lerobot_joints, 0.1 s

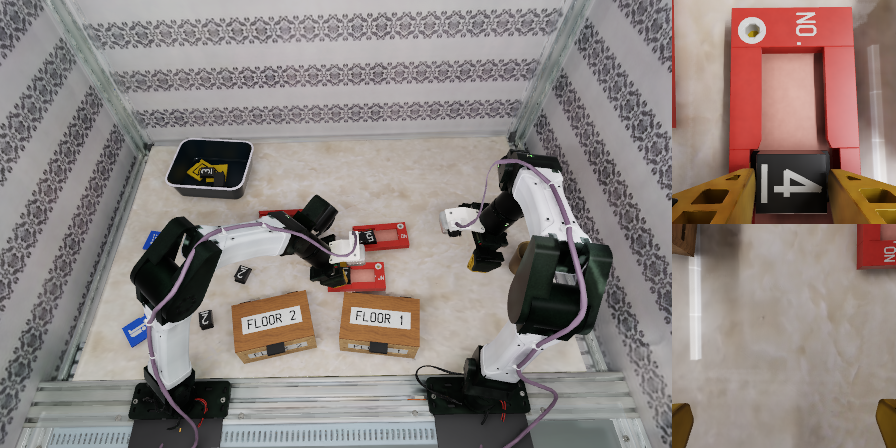R joints -11 95 78 -78 -18 -105, 279 -307 134, -2 32 -95, 100 6 0, 88. L joints -43 113 72 -26 24 43, 276 -36 32, -1 -53 -85, -100 0 1, 33. Camera -167 -41 893, 56 2 -83, -1 -100 -3
{"right_j1.pos": -11.0, "right_j2.pos": 94.5, "right_j3.pos": 78.0, "right_j4.pos": -78.1, "right_j5.pos": -18.5, "right_j6.pos": -104.9, "right_grip.pos": 94, "left_j1.pos": -43.0, "left_j2.pos": 112.8, "left_j3.pos": 71.7, "left_j4.pos": -26.1, "left_j5.pos": 24.2, "left_j6.pos": 43.1, "left_grip.pos": 36}

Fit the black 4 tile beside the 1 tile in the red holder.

{"right_j1.pos": -11.0, "right_j2.pos": 94.5, "right_j3.pos": 78.0, "right_j4.pos": -78.1, "right_j5.pos": -18.5, "right_j6.pos": -104.9, "right_grip.pos": 94, "left_j1.pos": -42.6, "left_j2.pos": 110.7, "left_j3.pos": 70.6, "left_j4.pos": -27.5, "left_j5.pos": 23.7, "left_j6.pos": 43.2, "left_grip.pos": 29}
